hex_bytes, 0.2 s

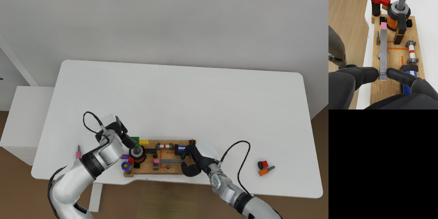R 71 1076 328, -64 77 5, 0 -7 100, 12, tips -11 98 187, -10 125 190, -17 98 120, -37 101 116, -58 103 121. L -128 945 378, 34 94 9, -51 10 85, 32, tips -6 80 199, -5 127 203, 5 92 124, 26 97 121, 46 101 126. Camera 1193, 0 89 45, 100 0 0

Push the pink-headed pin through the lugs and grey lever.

7B17EC85B7EF81E7F9FFF80080080080080080080080080080080080080080080089E8C17EA7857B07409DA800800800800800800800800800800800800800800800
